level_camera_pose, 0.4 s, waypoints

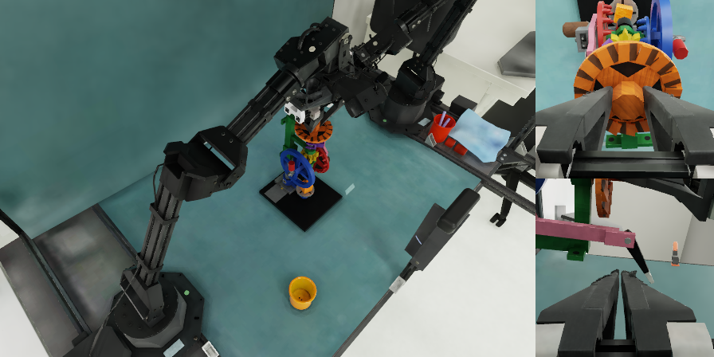R 98 531 646, -72 0 -69, 8 -99 -8, 0. L 99 536 549, -5 100 0, -76 -3 -65, 22. Camera 824, 0 80 60, 100 0 0
R524633412428500431508401492000 L525634387495600500424497435022

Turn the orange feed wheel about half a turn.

L526634387495600501423497437011
